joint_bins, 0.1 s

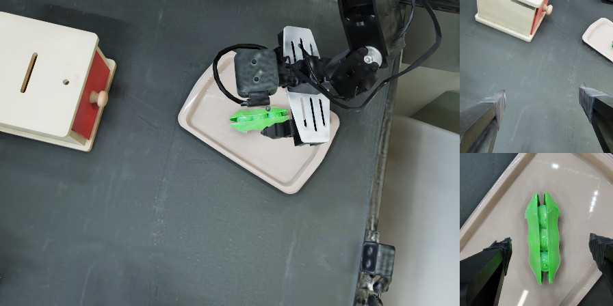R joints 40 8 30 -30 68 128, -118 -180 59, 49 14 -86, 30 -95 2, 60. L joints 14 -38 64 66 0 -80, 78 156 183, 21 -87 -45, -92 -33 21, 61. Camera -106 19 700, 4 -19 -98, -98 -19 0

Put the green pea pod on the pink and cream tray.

129 126 126 129 132 127 254 128 128 128 128 128 128 255
